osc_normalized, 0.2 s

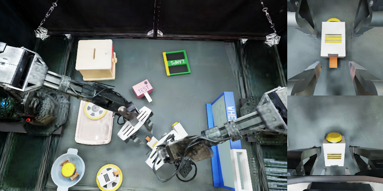R -130 -19 24, 11 14 -98, -76 65 1, 55. L -92 28 34, -31 -37 -87, -77 64 0, 44. Camera -201 28 784, 36 2 -93, 4 -100 -1

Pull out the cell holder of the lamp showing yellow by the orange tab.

[0.000, 0.000, 0.000, 0.000, 0.000, 0.000, -0.76, -0.001, -0.003, -0.016, 0.000, 0.000, 0.000, -0.35]
